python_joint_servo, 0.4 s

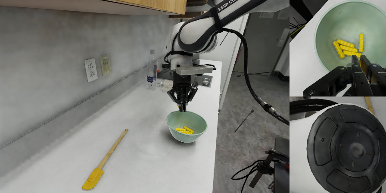R joints -26 27 27 -105 0 114 34, 565 30 122, -28 22 -93, 57 82 3, 10. Camera 362 540 456, 56 -68 -47, -77 -64 1
arm.servo_j([-0.456, 0.478, 0.475, -1.830, 0.008, 1.985, 0.599])
arm.gripper.move(0.010)

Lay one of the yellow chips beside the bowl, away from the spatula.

arm.servo_j([-0.430, 0.473, 0.454, -1.829, -0.033, 2.027, 0.652])
arm.gripper.move(0.000)
